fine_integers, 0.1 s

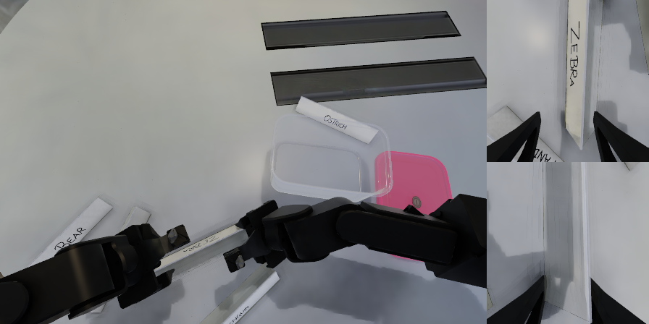R 336 -11 27, 10 54 -83, 86 37 34, 40. L 292 140 70, 17 -28 -95, -90 -44 -3, 56. Camera 271 2 562, 39 -2 -92, -1 -100 2
33624,-1073,2744,-14566,-24277,-7959,4038,29190,13992,7048,25093,-15767,4451,5599

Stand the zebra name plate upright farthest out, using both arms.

33889,-988,4817,-14509,-24315,-8149,0,27905,13332,6808,25374,-16761,5344,6315
